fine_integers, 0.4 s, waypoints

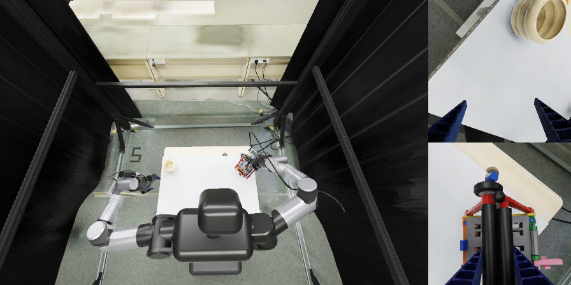R 442 -293 210, 35 37 -86, 69 -72 -3, 36. L 291 401 211, 23 -28 -93, 71 -61 36, 85. Camera 40 -1 1440, 42 -1 -91, -2 -100 1
44210,-29298,20957,-26278,-10467,-6988,3578,29110,40107,21101,25331,11498,1375,8519

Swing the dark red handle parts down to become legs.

44242,-29352,19333,-26219,-10617,-6975,0,29106,40070,21086,25337,11471,1382,8535
